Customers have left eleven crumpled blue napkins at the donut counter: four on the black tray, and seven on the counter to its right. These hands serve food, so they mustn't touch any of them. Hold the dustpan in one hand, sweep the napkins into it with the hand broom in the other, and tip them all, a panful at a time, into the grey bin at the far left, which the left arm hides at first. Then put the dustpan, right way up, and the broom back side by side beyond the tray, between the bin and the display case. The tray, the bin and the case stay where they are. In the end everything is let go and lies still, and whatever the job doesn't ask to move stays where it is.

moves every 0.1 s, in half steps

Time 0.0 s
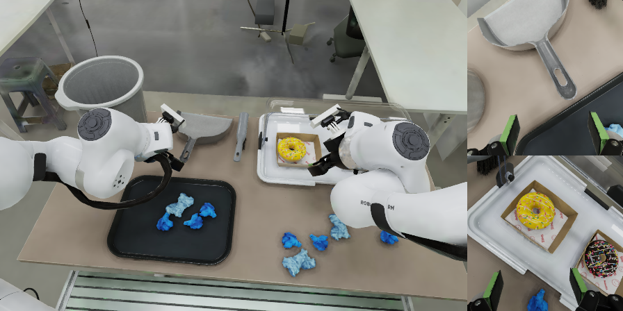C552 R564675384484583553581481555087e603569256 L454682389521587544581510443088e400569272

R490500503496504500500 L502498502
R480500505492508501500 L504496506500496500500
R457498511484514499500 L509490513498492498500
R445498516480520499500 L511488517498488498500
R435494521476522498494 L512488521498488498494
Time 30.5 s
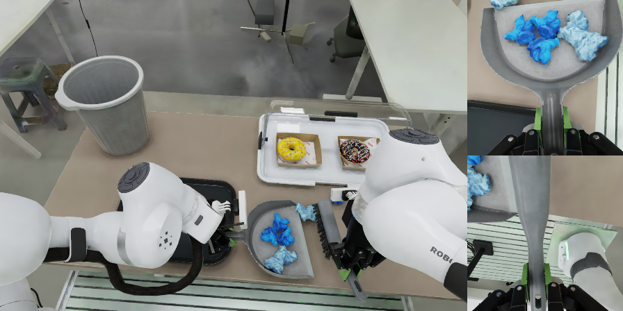C552 R565672302493595469599510508021e622581219 L501689329549587504509500400027e397570266

R566502521 L503502518
R566502521500498496490 L505502520
R566504523 L508500522
R564504521502500496490 L508498524
R566506521502500496490 L506500524
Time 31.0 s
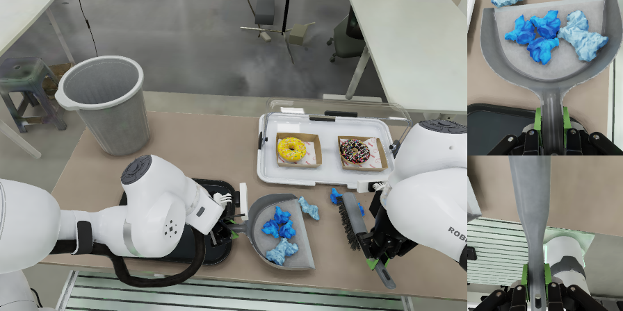C552 R582673308497595470599506508021e620581218 L502689334550586505509500400027e399569269

R566506521500500496490 L506500524
R566506521500500496490 L506500524
R566504525 L508498524
R564504525500498496490 L508498522
R564506523 L506502522
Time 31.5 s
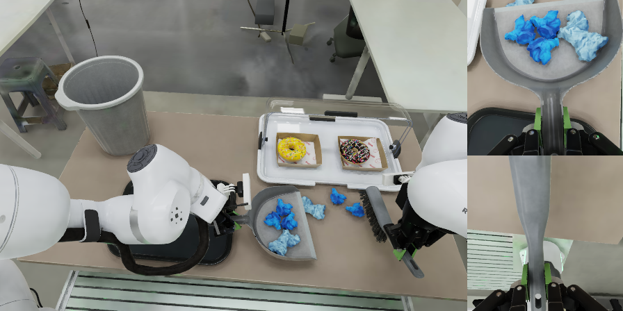C552 R600675314500595470600502508021e617579220 L504688340550586505509500400027e402569272

R564508523500500496490 L506502522
R562506522 L506500522
R537502513502498498490 L503500514
R525508510 L503502512
R525514508 L503502512
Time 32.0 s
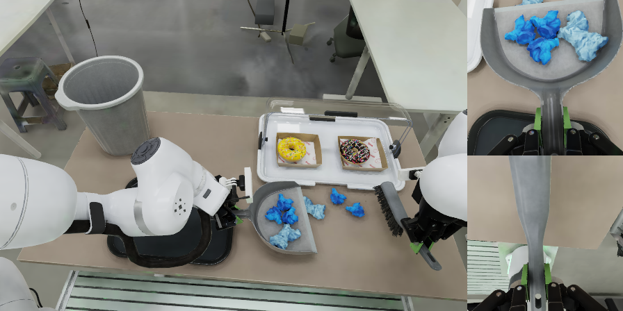C552 R610676318502595470600500509021e615577224 L505688343550586505509500400027e404569274

R529518510 L503500514
R523514508 L503500510
R517508507 L502502506
R514506505 L502504506
R514506505 L501502508
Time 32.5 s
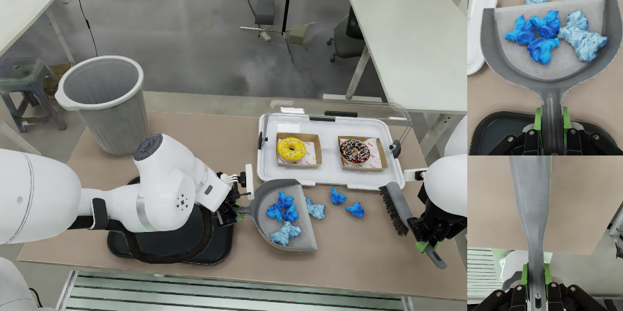C552 R616680320502595470600500508021e614576227 L506688345550586505509500400027e405569275

R510504503 L501500508
R510504503 L500502506
R512506505 L502502504
R510506503 L502502504
R504502502 L500502504
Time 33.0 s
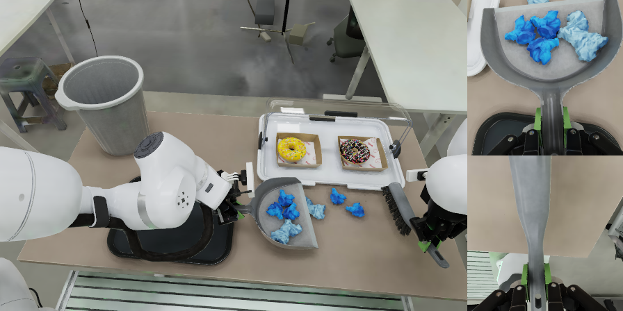C552 R618681321502595470600500508021e614575229 L506687347550586505509500400027e405569275

L500504502
L500504502
hold
hold
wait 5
R490500501 L490494501498500504490
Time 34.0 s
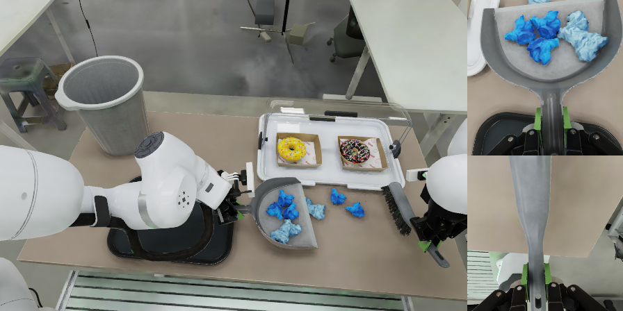C552 R618681321502595470600500509021e614575229 L506688347550587505509500400027e405570275

R478500502 L482488501499500508490
R464508503 L458472501497500520490
R456516503 L442462500498500530490
R468516504 L452470501498500524490
R488530505 L482502501499498512490
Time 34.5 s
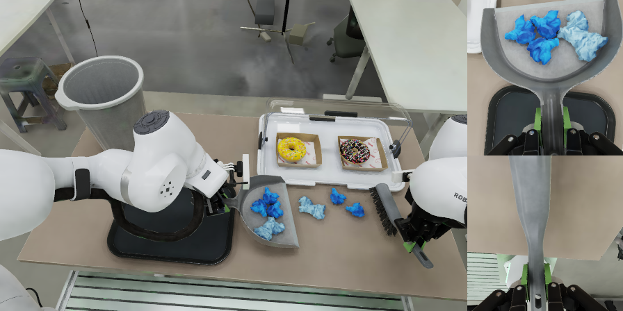C552 R610683322502595470600500509021e614574230 L496681348535594503508500400027e401569269

R500542504 L500536498
R494544502 L500542500
R488532505 L502528502
R460512507 L504516498
R434506507 L502510498
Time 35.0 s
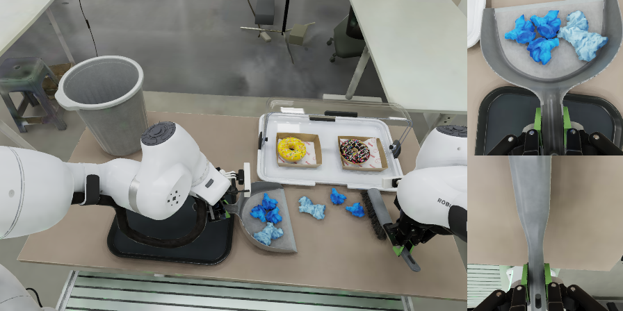C552 R605691322502595470600501509021e614573235 L496689348534594503509500400027e404569273

R432502507 L500504498
R438502506
R436502507
R428500505
R430500501
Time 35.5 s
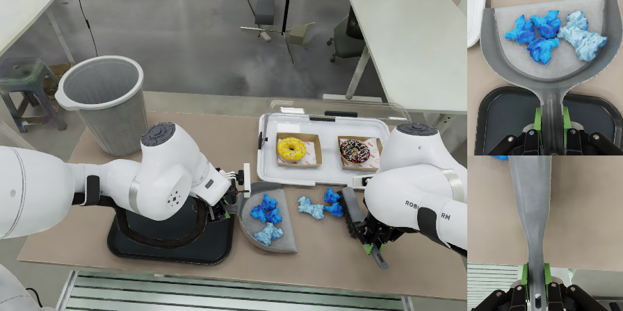C552 R587691323502595470600500509021e613571240 L496689348534594503509500400027e405569273

R432500499
R432502497
R430502497
R430502497
R430502497
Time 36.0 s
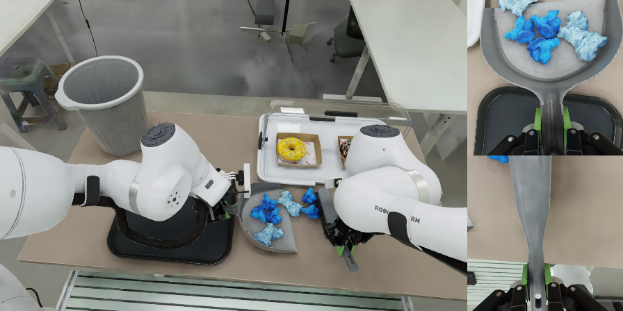C552 R569690321502595470600500509021e611570244 L496689348534594503509500400027e405569273

R430502497
R430502497
R430500497
R430498497498502506490
R430496497499502514490
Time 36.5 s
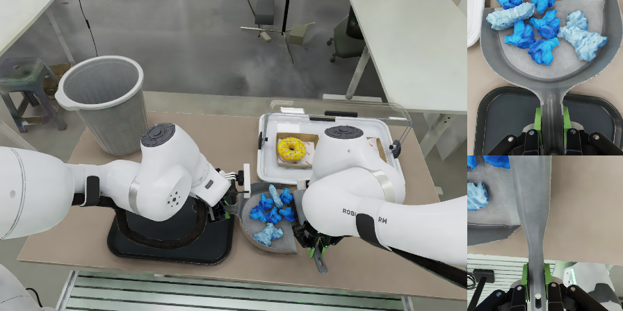C552 R551690320499595470600504508021e607569250 L496689348534594503509500400027e405569273

R452498499499500512490
R472500498499500510490
R476500500499500510490
R484486501499500508490
R492476501 L498498500500500498490
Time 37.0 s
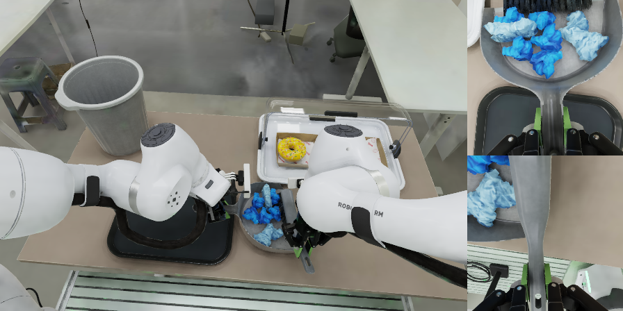C552 R544688320491595469599512509021e608569251 L496689348534594503509500400027e404569273

R500448502 L492490501501500486490
R504432500 L486482499502500476490
R506444500 L486484497503502480490
R514450501 L490486497501502486490
R522448504 L494484502499500488490
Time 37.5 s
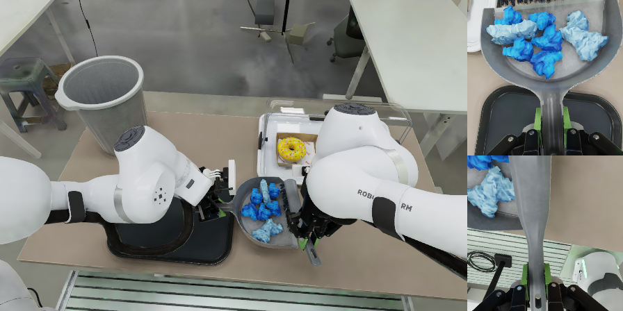C552 R545674320491595469599513509021e611570245 L494686348547588504509500400027e398569269

R524436504 L490484501499500488490
R536446501 L490486495501500490490
R542466503 L492486497501500490490
R545472507 L492490499501500492490
R534474506 L494492500500500494490
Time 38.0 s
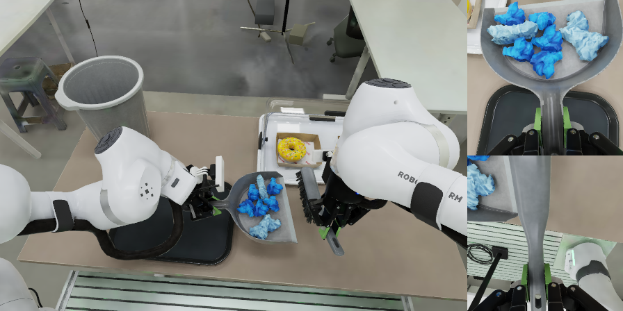C552 R554662321491595469599513508021e615572238 L491682347554584505509500400027e393570267

R518488503 L500496500
R514492503 L500496500
R516492503 L500494500500500496490
R520488503 L498494500
R518490501 L498496498
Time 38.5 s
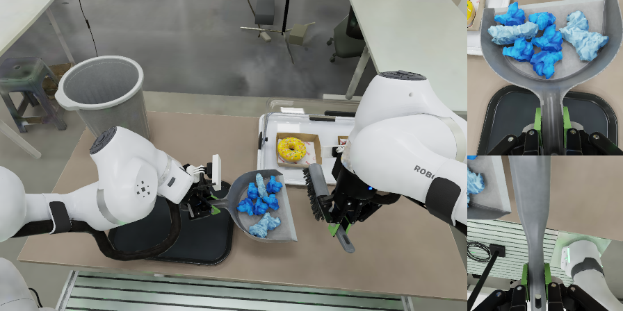C552 R558659321491595469599513508021e616573236 L490681347556583505509500400027e391570266

R514492503 L498496500500500498490
R514492503 L500496500
R510494503 L500498500
R510496501 L500498498
R510496503 L500496500500500498490
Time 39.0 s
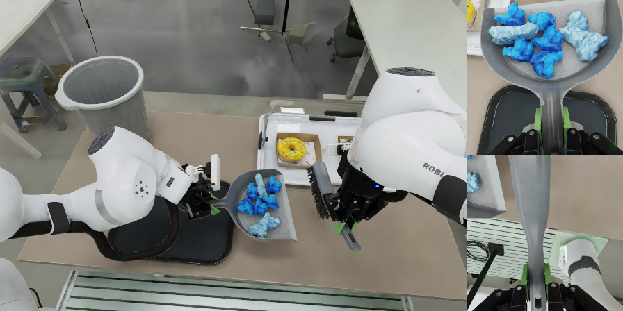C552 R560657321491595469599512508021e617573235 L490681347557582505509500400027e391570266

R510496501
R504498502
hold
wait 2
L492494505
L484486505500498500490
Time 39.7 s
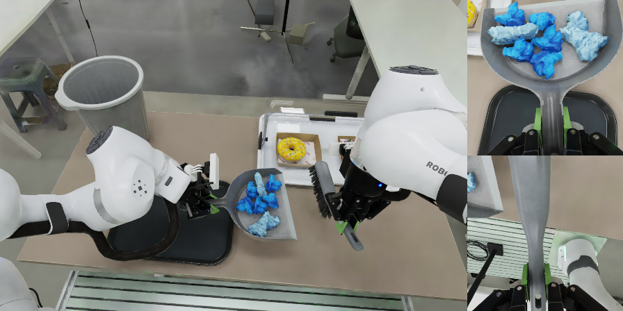C552 R562657321491595469599512509021e617573235 L489680348558582505509500400027e390571264

L463470511500492500490
L447460514498488502490
L445460512498490504490
R498500502 L447462512498492504490
R494500504 L447462516498490504490
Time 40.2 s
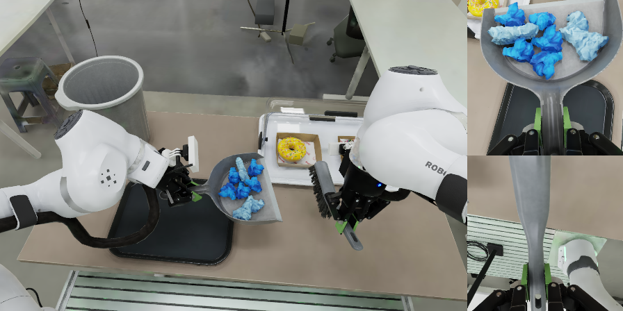C552 R561657322491595469599512508021e617573236 L477670352556582510518499402027e383574252

R492502507 L445460514498488504490
R477506518500502498490 L445458514498488504490
R464508527 L447458514500490504490
R454510529 L445460516498490504490
R456510529500502500490 L445460516498488502490
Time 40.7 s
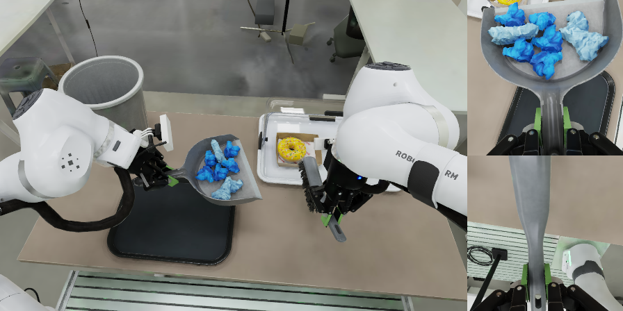C552 R554659327492595469599511507021e613571244 L463658356553583515529499404027e382579240

R456508531 L445458516498488504490
R456508531500502498490 L445458514498490504490
R454510531 L445458514498490504490
R454510531500502500490 L443458516498488502490
R456508531500504500490 L447460514498488504490
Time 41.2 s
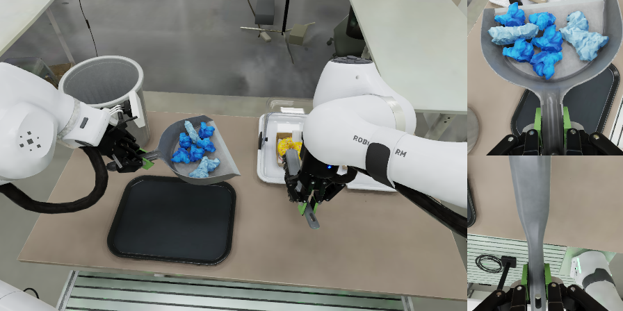C552 R543662336492595470599510505021e606569255 L449647360550584519538498408027e383582233

R456508531 L447460514498490504490
R454510531 L445458516498490504490
R454510531500502498490 L445458516498488502490
R456508531 L445458514498488504490
R454508531500502498490 L445460514498488504490
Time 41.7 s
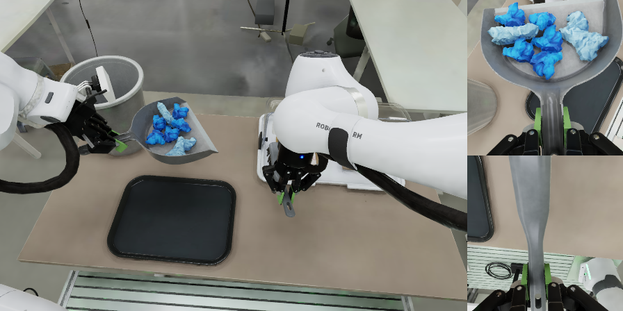C552 R532665343493595470600509504021e599569265 L437637364547585523547498412027e386583230

R456510531 L445460516498488504490
R456510531500502498490 L447458516498490502490
R456508533 L447460518496490502490
R456508533500502500490 L445460518496488504490
R456510533498504498490 L443462518498488504490
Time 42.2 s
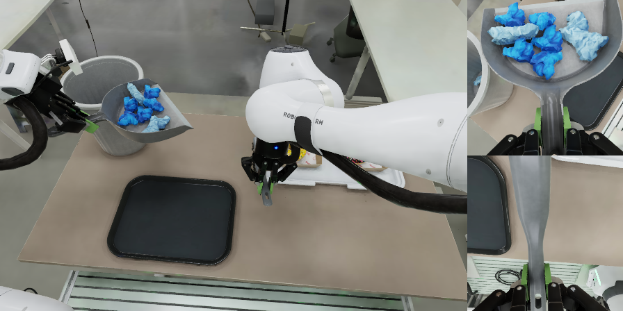C552 R520668353493595470600507501021e591572278 L421625369542587527557498418027e389582232

R456510533 L443462516498488504490
R456506529 L443468516496488502490
R460508531500502498490 L441484520496488504490
R462508533 L435498523498486504490
R462510535 L435506521498486504490
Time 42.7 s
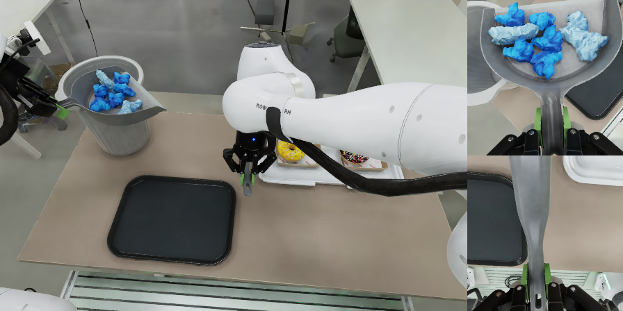C552 R509671361494595470600506500021e583578288 L405620373537588530566498425027e391580235

R477512540500502498490 L435504521498486504490
R489512547500504498490 L435506523498486504490
R496514548500504498490 L431506523498486504490
R496516550498504498490 L433506521498488504490
R496518550500504496490 L433504523498486504490e496490524
